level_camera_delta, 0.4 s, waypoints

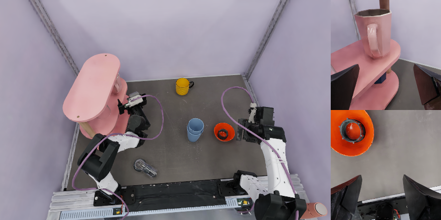R 373 818 364, 8 88 48, 99 0 -17, 67. L -209 718 549, -48 -24 85, 87 3 50, 89. Camera 972, -2 84 55, 100 2 0

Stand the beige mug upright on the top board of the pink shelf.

R500500500500500500499 L476502490499495501501
